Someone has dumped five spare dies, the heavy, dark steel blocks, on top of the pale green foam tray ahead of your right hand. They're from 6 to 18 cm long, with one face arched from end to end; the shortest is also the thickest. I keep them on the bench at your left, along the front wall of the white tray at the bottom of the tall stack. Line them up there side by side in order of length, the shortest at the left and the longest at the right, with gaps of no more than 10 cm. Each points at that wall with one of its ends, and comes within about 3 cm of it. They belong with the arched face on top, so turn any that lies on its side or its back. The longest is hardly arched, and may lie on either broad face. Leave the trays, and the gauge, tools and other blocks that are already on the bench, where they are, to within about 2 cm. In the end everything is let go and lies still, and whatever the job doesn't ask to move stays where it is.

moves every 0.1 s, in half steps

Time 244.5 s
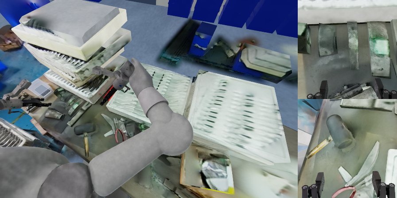C558 R438653345434574484518536592070e517594284 L327684358529579555589500453070e303657248

done
